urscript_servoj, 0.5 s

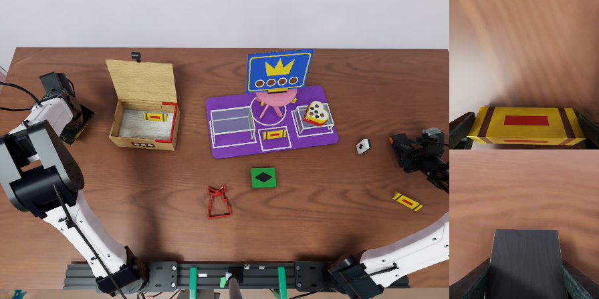R joints -52 129 68 1 -53 -51, 375 -526 24, 83 24 -51, 25 -97 -4, 44. L joints 24 129 89 -29 -18 -36, 427 506 24, 17 43 -89, 90 -44 -4, 71. Camera 67 36 793, 35 -1 -94, 0 -100 1
servoj([-0.9161, 2.2535, 1.1860, 0.0262, -0.9321, -0.8817]) # right
rq_move(138) # right
servoj([0.4135, 2.2502, 1.5513, -0.5047, -0.3187, -0.6261]) # left
rq_move(63) # left

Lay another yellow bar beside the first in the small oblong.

servoj([-0.9155, 2.2036, 1.1794, 0.0258, -0.9305, -0.8817]) # right
rq_move(255) # right
servoj([0.4153, 2.2053, 1.5700, -0.5179, -0.3163, -0.6227]) # left
rq_move(173) # left
